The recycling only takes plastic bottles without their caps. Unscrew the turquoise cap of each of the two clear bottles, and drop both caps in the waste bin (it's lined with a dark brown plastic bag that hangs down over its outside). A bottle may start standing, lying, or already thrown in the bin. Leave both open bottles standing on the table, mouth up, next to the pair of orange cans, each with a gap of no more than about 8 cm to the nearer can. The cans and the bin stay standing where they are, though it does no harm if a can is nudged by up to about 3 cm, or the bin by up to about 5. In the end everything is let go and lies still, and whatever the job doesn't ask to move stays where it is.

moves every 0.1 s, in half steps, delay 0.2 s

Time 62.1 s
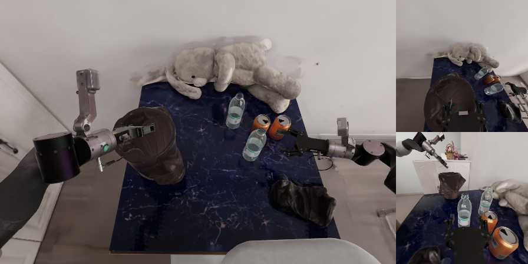C559 R573662339404512525526500597070e645620251 L457629332533565568594468486070e394598220

done
